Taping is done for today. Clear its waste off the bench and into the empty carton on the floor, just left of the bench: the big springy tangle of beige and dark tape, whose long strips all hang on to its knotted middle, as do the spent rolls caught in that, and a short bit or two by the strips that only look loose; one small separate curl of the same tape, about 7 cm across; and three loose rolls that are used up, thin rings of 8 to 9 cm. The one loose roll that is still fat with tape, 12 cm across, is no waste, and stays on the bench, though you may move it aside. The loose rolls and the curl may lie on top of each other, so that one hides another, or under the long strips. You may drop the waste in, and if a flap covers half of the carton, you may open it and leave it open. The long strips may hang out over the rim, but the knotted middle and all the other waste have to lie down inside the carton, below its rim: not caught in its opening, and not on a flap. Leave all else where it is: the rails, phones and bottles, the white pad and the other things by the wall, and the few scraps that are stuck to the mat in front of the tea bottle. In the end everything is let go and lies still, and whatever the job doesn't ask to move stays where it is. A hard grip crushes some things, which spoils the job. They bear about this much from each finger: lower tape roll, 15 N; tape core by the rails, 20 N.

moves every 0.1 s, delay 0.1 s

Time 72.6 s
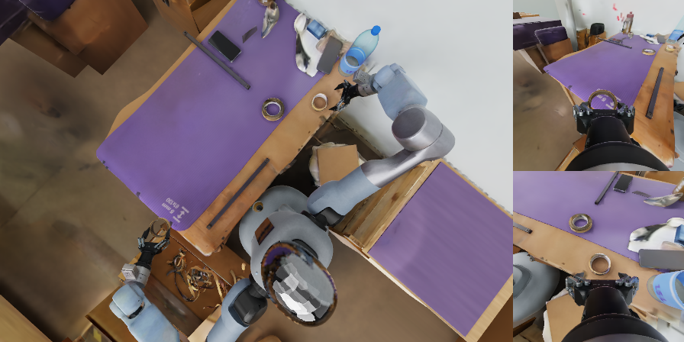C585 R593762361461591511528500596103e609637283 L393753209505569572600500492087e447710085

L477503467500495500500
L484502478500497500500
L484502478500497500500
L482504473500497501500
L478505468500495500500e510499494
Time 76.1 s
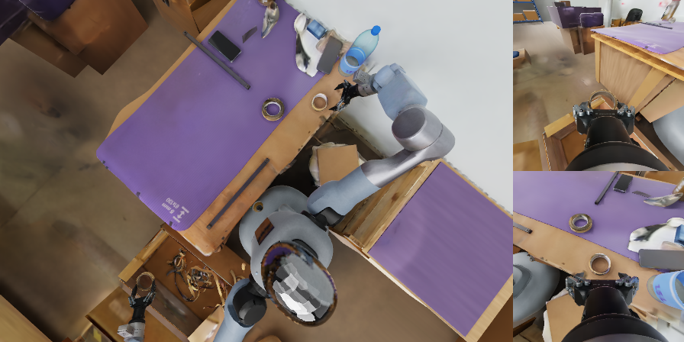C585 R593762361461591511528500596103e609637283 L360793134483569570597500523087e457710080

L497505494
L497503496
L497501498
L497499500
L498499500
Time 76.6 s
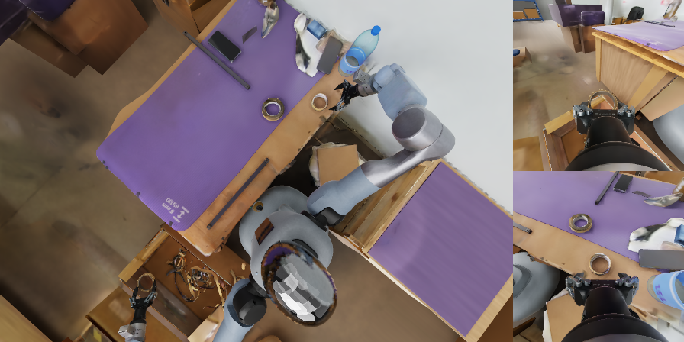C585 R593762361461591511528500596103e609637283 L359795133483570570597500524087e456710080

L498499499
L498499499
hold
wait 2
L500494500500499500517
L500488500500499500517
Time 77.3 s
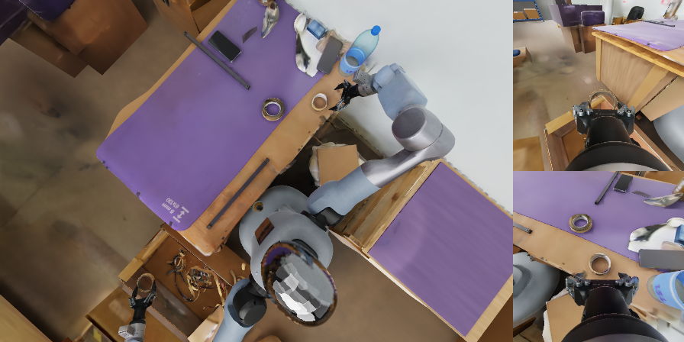C585 R593762361461591511528500596103e609637283 L359794133483570569597500524088e456709080

L501491501501500500513
L501497501
hold
L502501499
L502501499
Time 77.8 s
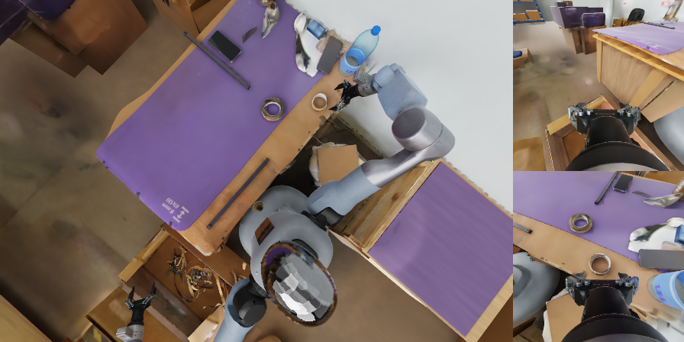C585 R593762361461591511528500596103e609637283 L358791133482569570597500525103e457710079

hold
hold
hold
hold
hold
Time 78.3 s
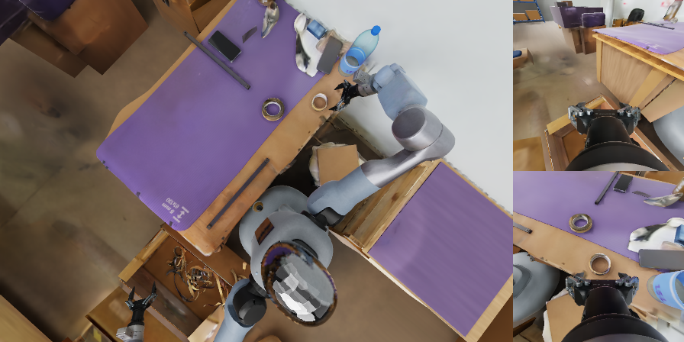C585 R593762361461591511528500596103e608637284 L359792133482569570597500525103e457710079

hold
R492510502499500496500
R484521504498500493500
R477526502497499493500
R479527501497499492500
R484526501498499495500
R488526500
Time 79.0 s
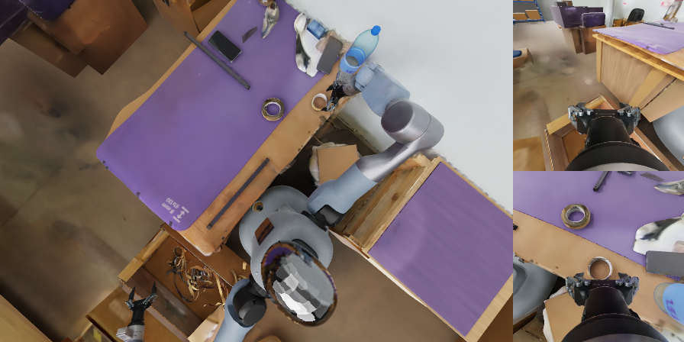C585 R584774363472596508527499596103e604640290 L359792133482569570597500525103e457710079

R494522500
R496515501
R499507502501500500495
R500502501500500500495
R500500500500500500494
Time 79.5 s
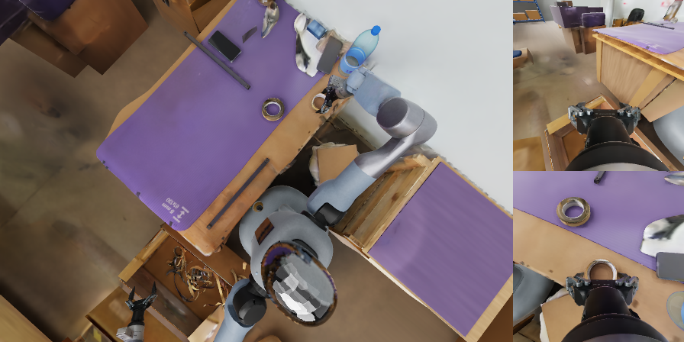C585 R582781363472596508527500596101e605644294 L359792133482569570597500525103e457710079

R500500500500500500494
R500501499500500500494
R500501499500500500494
R500501498500500500494
R499502498499500500494
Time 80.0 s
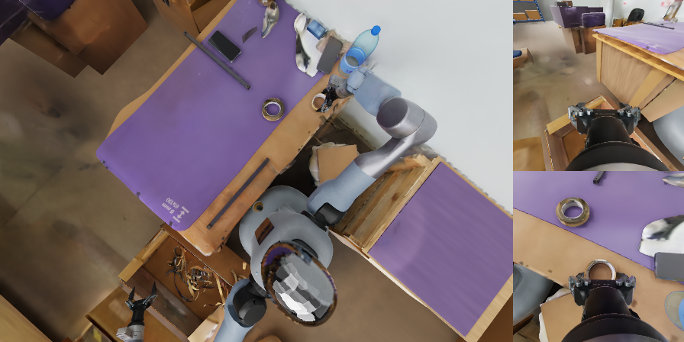C585 R583780364472596509527499596093e605644294 L359792133482569570597500525103e457710079

R499502497499500500494
R499502497499500500494
R499502496499500500494
R499503496499500500494
R499503495499500500494
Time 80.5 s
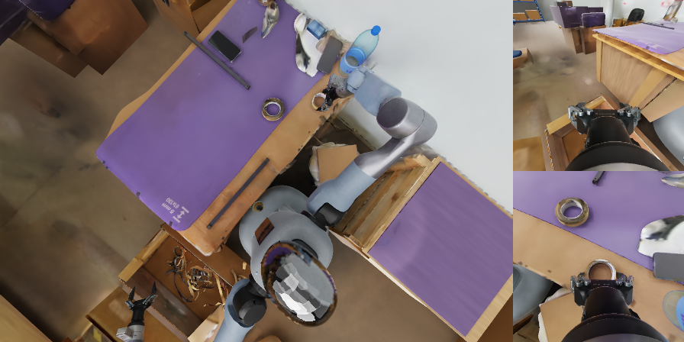C585 R583780365473596509528498596086e605644294 L359792133482569570597500525103e457710079

R498503495499500501494
R498503494499500501494
R498504494498500500494
R499504494498500500494
R499504494498500500495
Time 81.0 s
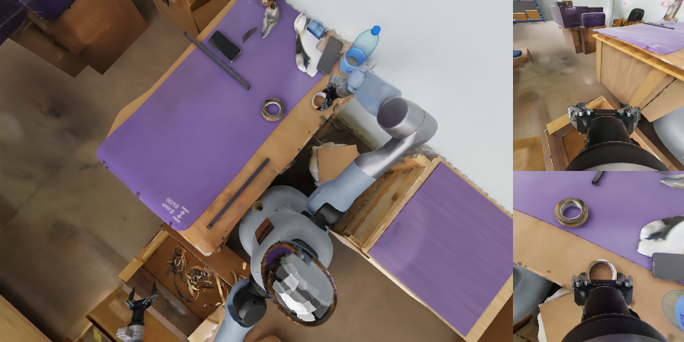C585 R583780365473596510528498596083e604643294 L359792133482569570597500525103e457710079

R499504494499500501507
R495496492
R492487490
R488477491
R486471493
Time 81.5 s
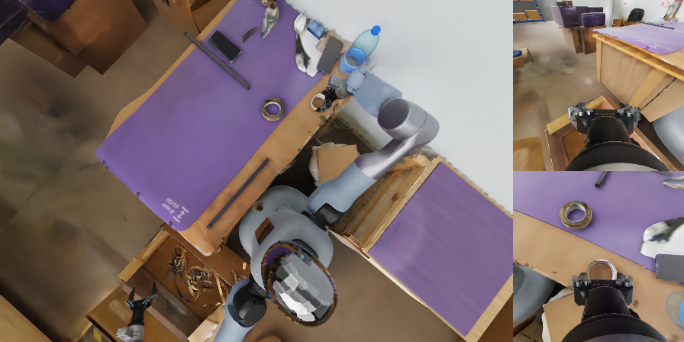C585 R580775362472596509528499596083e603640291 L359792133482569570597500525103e457710079

R483472490
R481472489
R488484492
R495494497
hold
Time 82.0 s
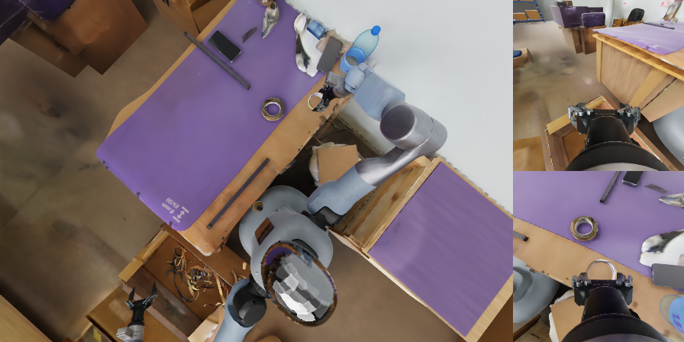C585 R574766358472596509528499596083e600632285 L359792133482569570597500525103e457710079

hold
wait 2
R488499493500498500500
R475499486500497500500
R469500483500497500500
R469501482499497500500
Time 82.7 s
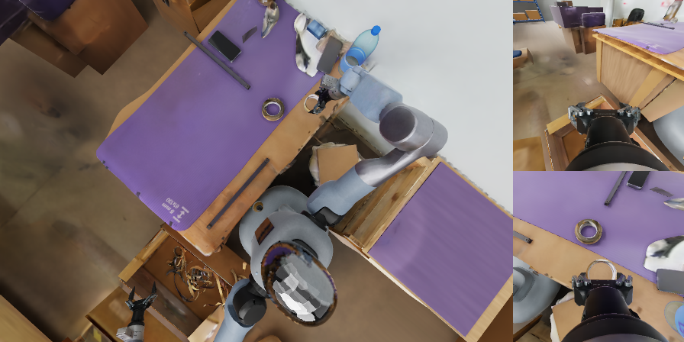C585 R566765354472596508525499597083e599630284 L359792133482569570597500525103e457710079

R469501481499496500500
R471500483500496500500
R470501482500497500500
R469501481500497500500
R470501481500496500500
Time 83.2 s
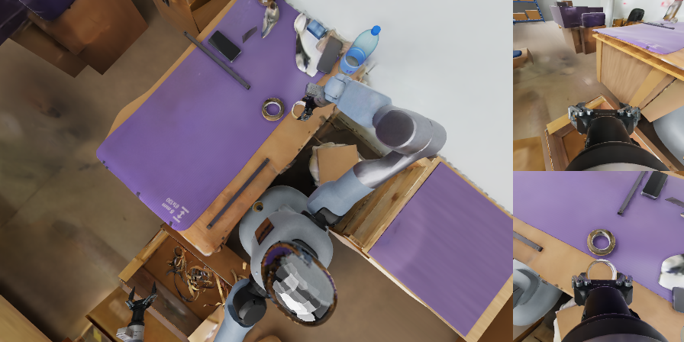C585 R552765346471596506521500598083e596628282 L359792133482569570597500525103e457710079

R471501482500496500500
R469501481500496499500
R471500482500497499500
R470500482500497500500
R470501482500496500500
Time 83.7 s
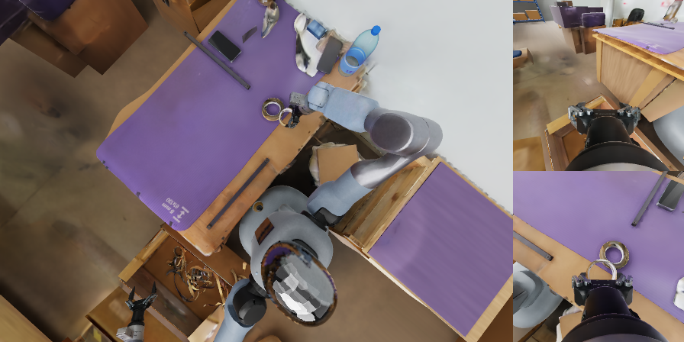C585 R537765337471596505515499599083e592626282 L359792133482569570597500525103e457710079

R471501482500496500500
R471501482500497500500
R470501481500496500500
R471500482500496500500
R471501483500497500500
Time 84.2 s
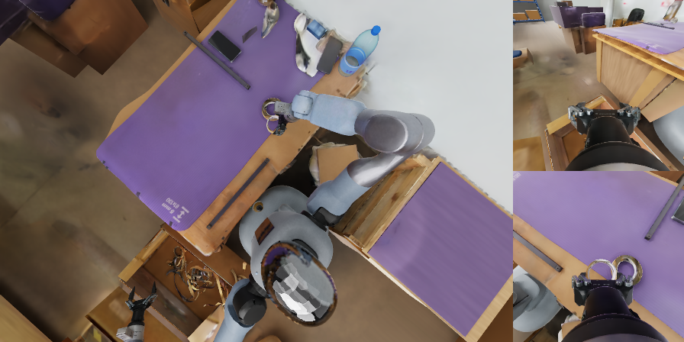C585 R522765329471596503509500600083e588626284 L359792133482569570597500525103e457710079

R470501482500496500500
R472502482500496500500
R472506483500497500500
R471511483500497499500
R474511484500497499500
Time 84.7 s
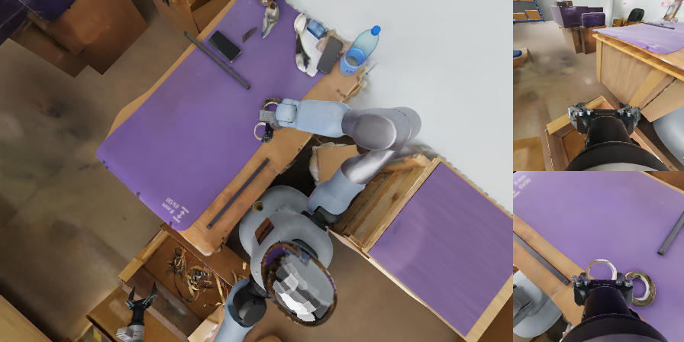C585 R507767320471596502504499600083e580626288 L359792133482569570597500525103e457710079

R478517485
R480524486
R485521488
R493516495
R497515500
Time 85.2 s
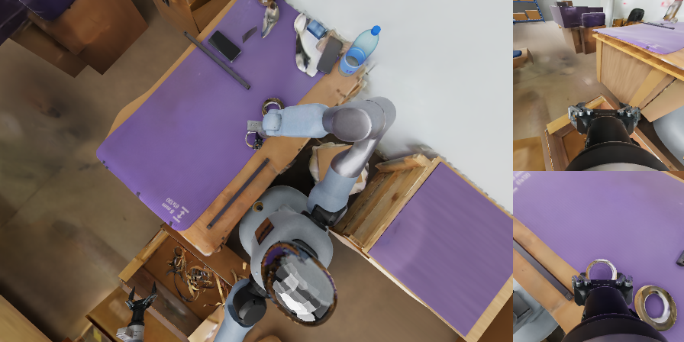C585 R497775314471596501502500600083e570630294 L359792133482569570597500525103e457710079

R499512501
R499508501
R499504501500499501521
R499501502500500501521
R499500502500500500516
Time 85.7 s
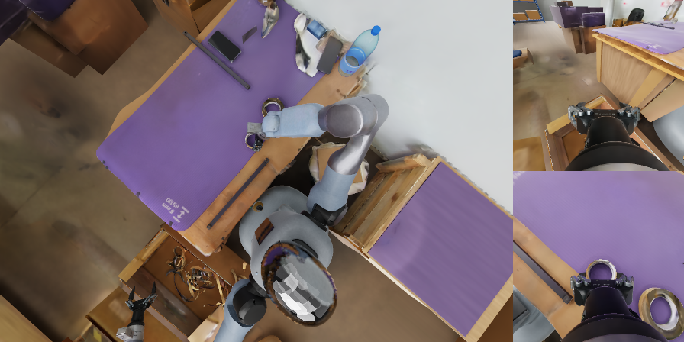C585 R497780313471596501502500600098e568632297 L359792133482569570597500525103e457710079

R499500501500500500505
hold
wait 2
R503480500
R507459500
R515453507
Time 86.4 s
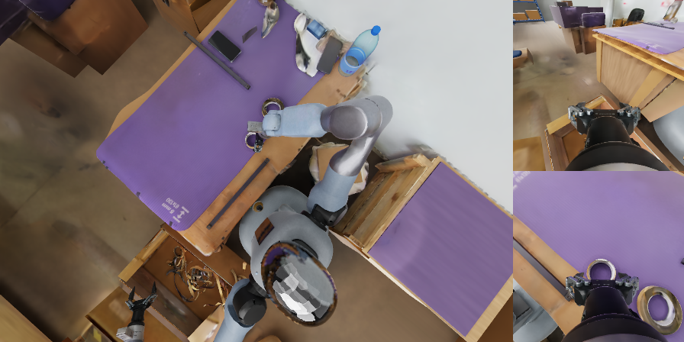C585 R498772313471596500502500600103e572629293 L359792133482569570597500525103e457710079

R523458512
R527470517
R526479519
R524484518e511493483
R523483519e510493484
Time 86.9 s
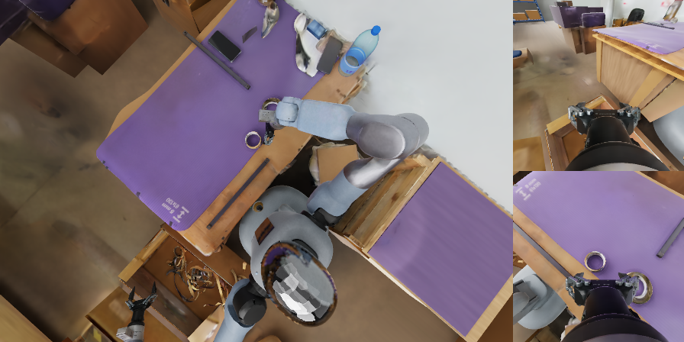C585 R510758319471596500501500600103e584622281 L359792133482569570597500525103e457710079

R526482521
R524483520
R523483519
R524483519
R522484518
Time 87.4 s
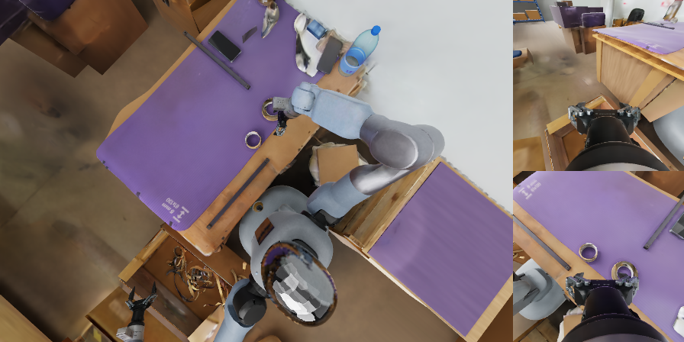C585 R524750329471596500501501600103e589620274 L359792133482569570597500525103e457710079

R514490512
R511492510
R512492509
R511492510
R509493508
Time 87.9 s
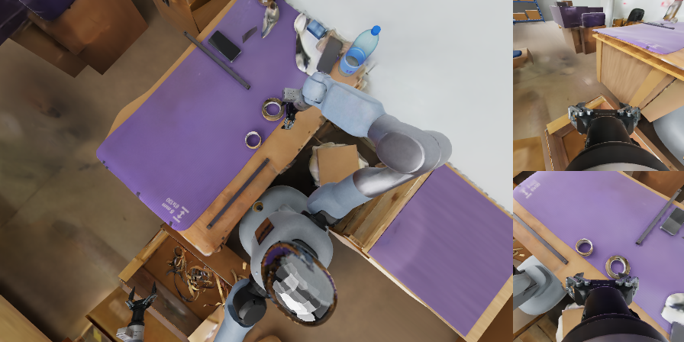C585 R530746333471596500502500600103e592620272 L359792133482569570597500525103e457710079

R507494506
R506495505
R506495505
R506495505
R505496505
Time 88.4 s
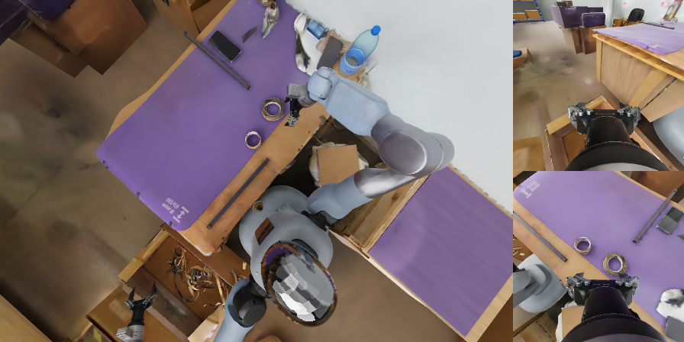C585 R534743336471596500502500600103e593620271 L359792133482569570597500525103e457710079

R504497504
R502498502
R501498501
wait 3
L497494510499502501500e496497501
L491478538499506501500e483488506
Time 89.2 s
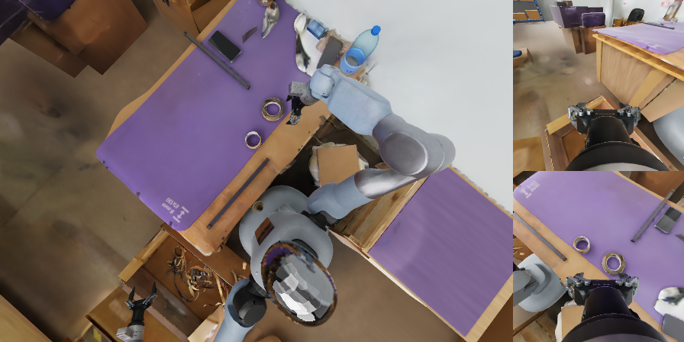C585 R535742337471596500502500600103e594620271 L359791133483570569597500524103e454707081

L489456578498513500500e466476515
L497442611497519500500e454467524
L516440630496523499500e449462533
L540448634494525498500e449461541
L560460625493525497500e454464545
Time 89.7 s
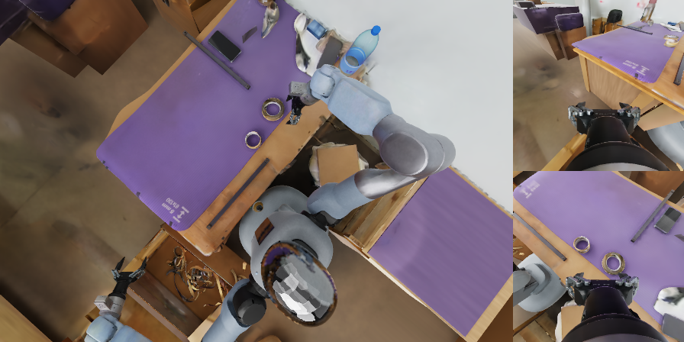C585 R535742337471596501502500600103e594620270 L363766187506575566600498494103e437694092

L568470602492523497500e462468544
L563482573493519497500e472476538
L543491543496512498500e484486525
L518499516498505499500e494495510
L504500503
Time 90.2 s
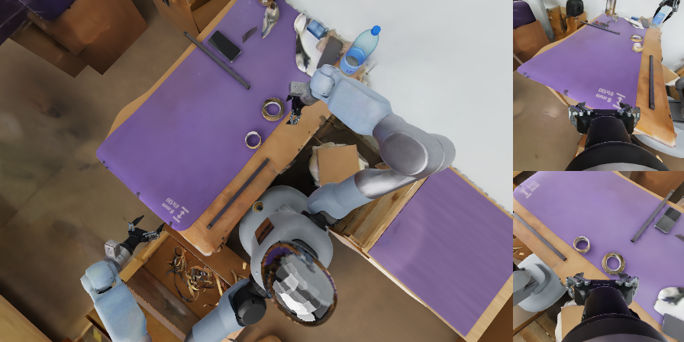C585 R535742337471596501502500600103e594620270 L386757219525580555595492468103e424683108

L501500501
hold
hold
L502499507e498498504
L507498524501502503500e493494513
L516496548502506505500e486489526
